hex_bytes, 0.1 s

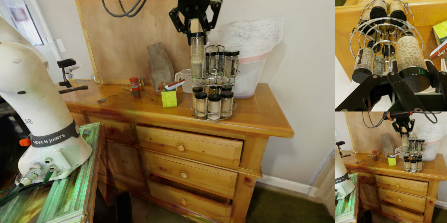R 90 15 482, 18 91 37, -89 -1 46, 44. Camera 300, -4 46 89, 100 10 0

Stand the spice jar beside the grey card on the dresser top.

801802808800800800F47
